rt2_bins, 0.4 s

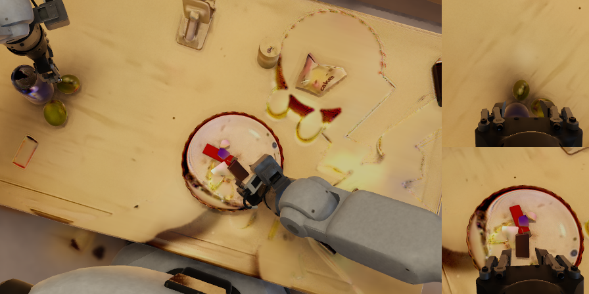R 323 -9 78, 20 40 -89, 89 -45 0, 41. L 402 447 142, 0 0 -100, -78 -63 0, 59. Camera 158 -9 1266, 17 6 -98, 32 -95 0

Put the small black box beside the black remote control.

0 129 132 113 128 128 128 135 128 128 128 128 128 128 83
